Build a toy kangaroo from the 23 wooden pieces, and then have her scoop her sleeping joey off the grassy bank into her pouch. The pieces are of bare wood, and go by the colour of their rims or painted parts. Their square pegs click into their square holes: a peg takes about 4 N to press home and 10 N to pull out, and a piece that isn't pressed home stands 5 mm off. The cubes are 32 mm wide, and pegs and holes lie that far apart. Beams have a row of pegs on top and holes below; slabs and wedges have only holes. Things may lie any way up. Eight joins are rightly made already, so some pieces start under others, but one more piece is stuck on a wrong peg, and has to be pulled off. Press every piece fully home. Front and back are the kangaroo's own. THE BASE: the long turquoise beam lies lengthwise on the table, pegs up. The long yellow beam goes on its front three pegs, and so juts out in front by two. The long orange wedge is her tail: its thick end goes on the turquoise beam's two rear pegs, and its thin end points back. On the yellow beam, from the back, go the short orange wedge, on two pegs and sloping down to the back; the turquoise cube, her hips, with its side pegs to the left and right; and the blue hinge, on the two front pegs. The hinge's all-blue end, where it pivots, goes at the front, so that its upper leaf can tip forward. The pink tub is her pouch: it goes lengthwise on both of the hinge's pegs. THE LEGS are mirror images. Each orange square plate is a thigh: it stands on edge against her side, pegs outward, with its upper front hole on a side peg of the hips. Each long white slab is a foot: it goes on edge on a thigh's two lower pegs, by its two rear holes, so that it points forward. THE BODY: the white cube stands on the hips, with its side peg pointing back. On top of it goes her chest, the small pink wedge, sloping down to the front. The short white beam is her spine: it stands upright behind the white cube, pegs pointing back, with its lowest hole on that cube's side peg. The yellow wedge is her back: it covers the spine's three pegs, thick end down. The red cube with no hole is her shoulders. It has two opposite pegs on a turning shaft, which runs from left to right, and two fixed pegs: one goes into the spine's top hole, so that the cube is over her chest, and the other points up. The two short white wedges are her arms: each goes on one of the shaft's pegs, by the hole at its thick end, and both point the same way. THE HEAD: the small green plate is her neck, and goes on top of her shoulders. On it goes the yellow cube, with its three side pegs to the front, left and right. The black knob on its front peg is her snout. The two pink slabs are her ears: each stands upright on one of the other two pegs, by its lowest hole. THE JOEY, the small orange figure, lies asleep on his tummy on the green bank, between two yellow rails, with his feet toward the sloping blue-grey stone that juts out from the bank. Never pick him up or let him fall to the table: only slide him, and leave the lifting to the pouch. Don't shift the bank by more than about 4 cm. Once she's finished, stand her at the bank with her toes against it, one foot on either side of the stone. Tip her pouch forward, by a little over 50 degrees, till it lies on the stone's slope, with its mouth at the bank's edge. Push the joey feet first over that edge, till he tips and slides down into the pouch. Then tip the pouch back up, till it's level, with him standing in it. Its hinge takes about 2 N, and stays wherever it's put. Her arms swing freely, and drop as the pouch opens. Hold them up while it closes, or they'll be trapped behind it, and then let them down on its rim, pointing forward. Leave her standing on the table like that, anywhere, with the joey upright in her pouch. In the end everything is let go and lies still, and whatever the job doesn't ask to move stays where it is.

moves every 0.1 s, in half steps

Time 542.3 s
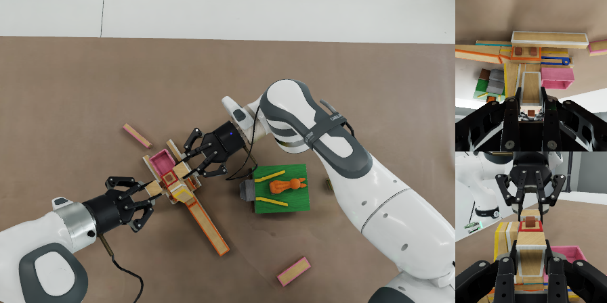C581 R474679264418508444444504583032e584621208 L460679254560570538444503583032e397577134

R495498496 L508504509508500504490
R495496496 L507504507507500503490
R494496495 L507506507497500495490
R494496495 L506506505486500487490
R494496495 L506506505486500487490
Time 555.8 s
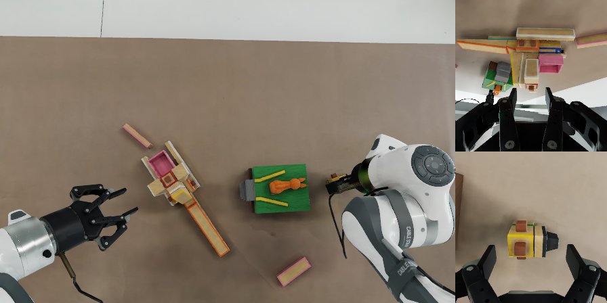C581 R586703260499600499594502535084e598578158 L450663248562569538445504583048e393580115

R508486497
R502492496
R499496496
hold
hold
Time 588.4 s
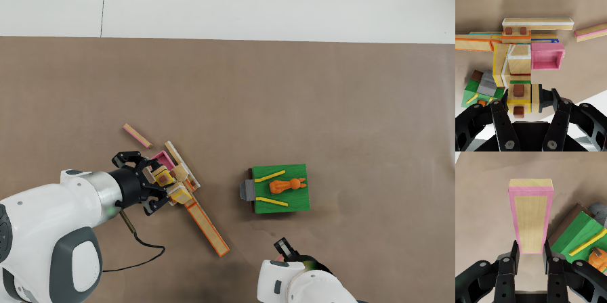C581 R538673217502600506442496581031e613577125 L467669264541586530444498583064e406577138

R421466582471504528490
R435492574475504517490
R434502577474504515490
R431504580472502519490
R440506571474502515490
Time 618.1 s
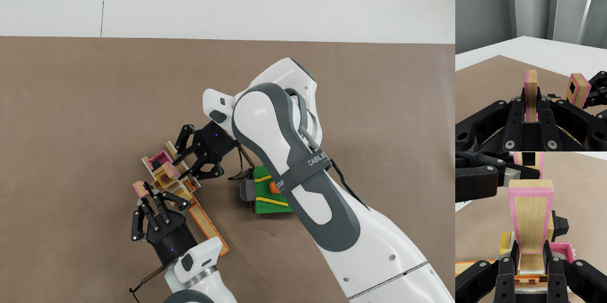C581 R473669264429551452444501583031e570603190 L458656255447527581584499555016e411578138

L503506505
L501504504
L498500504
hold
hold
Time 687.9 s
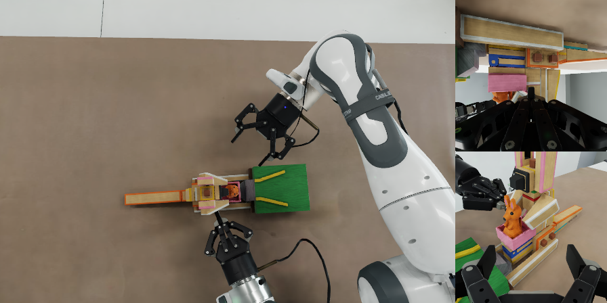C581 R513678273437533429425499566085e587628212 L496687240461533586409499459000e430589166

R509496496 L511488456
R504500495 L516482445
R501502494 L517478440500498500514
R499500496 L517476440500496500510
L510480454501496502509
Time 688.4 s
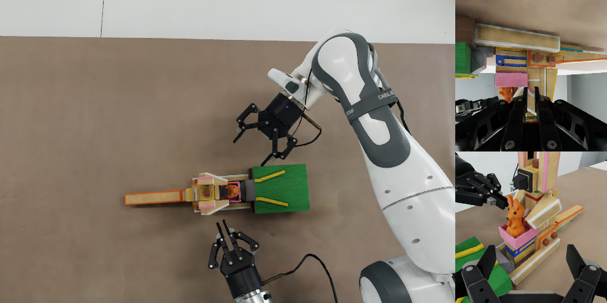C581 R514678273438533429424499565085e587628212 L499685233463534586408500461012e430588164

L507482464501496502518
L504486468501494502521
L504488468498494501540
L506486467498494501527
L507486471498494501521
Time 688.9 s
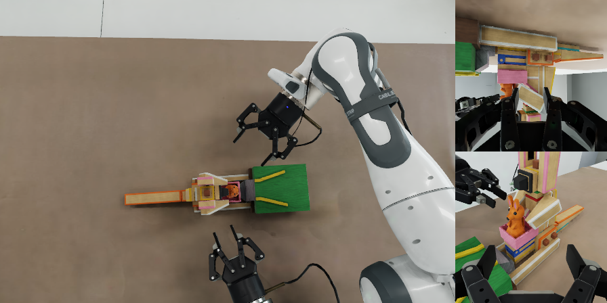C581 R514677273438534429424499565085e587628212 L500683229463534587408500461047e431588162

L507484471500494500531
L508486470500494500521
L509486472498494501520
L509488472498494501518
L509486474498494501511
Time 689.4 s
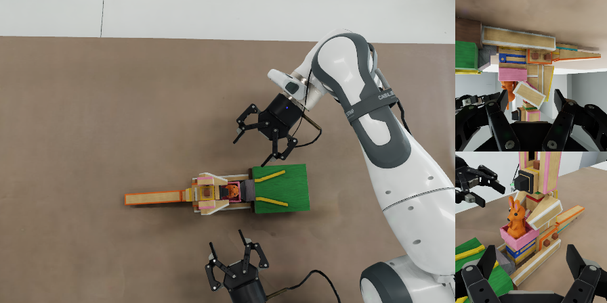C581 R514677273438533429424499565085e587628211 L501682227463534587408500461078e431587161

L507488478498494501511
L506490481498494501500
L506490484498494501500
L506492484498494501500
L506492484498494501500
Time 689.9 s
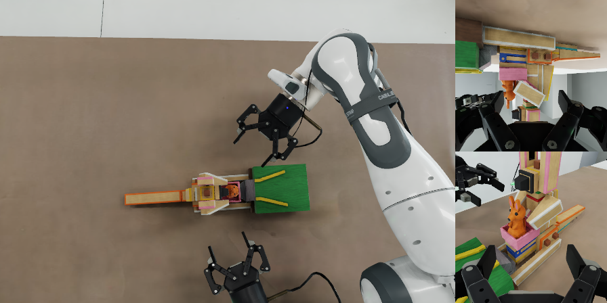C581 R514677273439534429424500565085e587627211 L501682226463534587408500461084e431587161

L504492485498494501500
L505492487
L506496491
L503500498
L501504502
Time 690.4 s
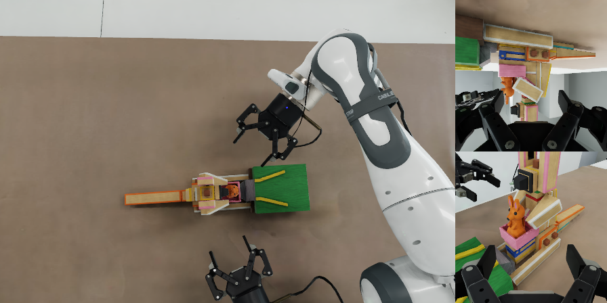C581 R514677273438534429424500565085e587627211 L502680224462534586409501459084e431587160

L501506504
L501508504
L502508503
L502508503
L502508503
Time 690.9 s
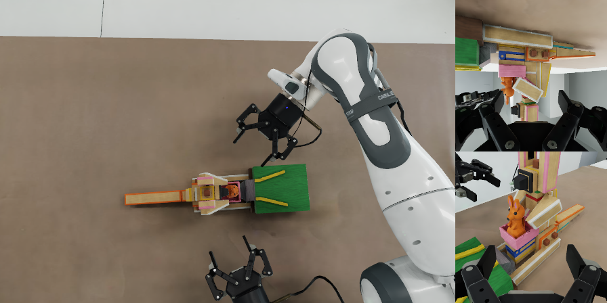C581 R514677273438534429424500565085e587627211 L502680224461534586409500459084e431587160

L502506503
L502506503
L501504502
L501500502
hold
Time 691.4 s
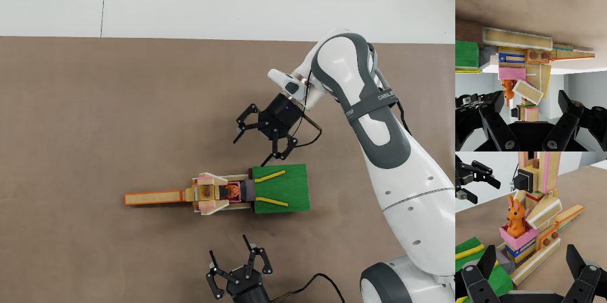C581 R514677273438534429424499565085e587627211 L502681224461535585409499459084e432588161

hold
hold
hold
hold
hold
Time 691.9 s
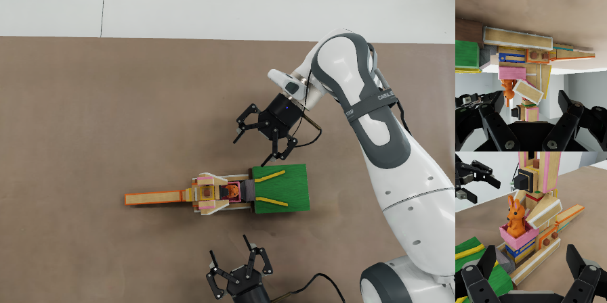C581 R514677273438534429424499565085e587627211 L502681224461535585409499459084e432588161

hold
hold
hold
hold
hold
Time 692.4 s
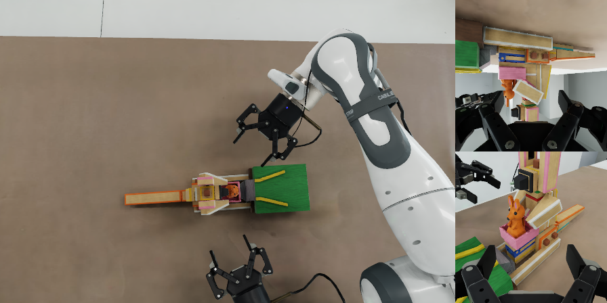C581 R514677273438534429424499565085e587627211 L502681224461535585409499459084e432588161

done
